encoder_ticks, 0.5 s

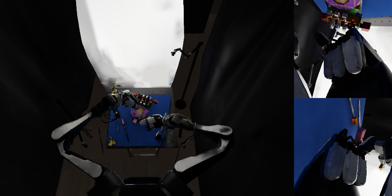R joints -28 -56 47 -7 -16 56, 338 12 139, 29 93 24, -39 -12 91, 11, tips 47 92 64, 49 54 69, 27 75 4, 40 74 -11, 54 71 -26. L joints -8 -61 56 24 55 -27, 426 35 208, -5 -98 -21, 88 6 -47, 32, tips 29 -104 72, 29 -48 75, 13 -73 13, 26 -76 -3, 41 -77 -15. Camera -139 -24 1206, 53 0 -85, 0 -100 0
1733,1411,2583,1973,1862,2690,11,47,92,64,49,54,69,27,75,4,40,74,-11,54,71,-26,1962,1355,2687,2320,2671,1744,32,29,-104,72,29,-48,75,13,-73,13,26,-76,-3,41,-77,-15

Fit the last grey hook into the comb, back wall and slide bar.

1670,1378,2685,2839,1846,1999,0,47,92,64,49,54,69,27,75,4,40,74,-11,54,71,-26,1962,1358,2684,2322,2668,1744,37,29,-104,72,28,-49,74,13,-73,13,26,-76,-3,41,-77,-15
